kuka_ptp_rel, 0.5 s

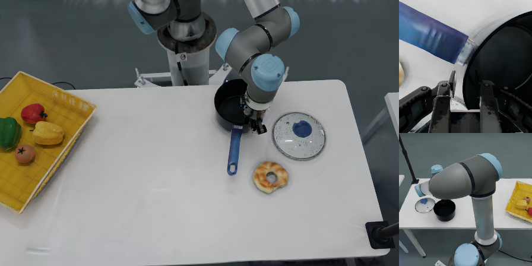R joints 156 -105 -112 -56 91 109, 320 414 65, -4 -4 -100, -68 -73 6, 30. Camera 827 523 1000, -39 -22 -89, -48 88 -1

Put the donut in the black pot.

PTP_REL {A1 0.00, A2 2.53, A3 1.85, A4 -4.28, A5 0.00, A6 0.00}
GRIP(41.9)
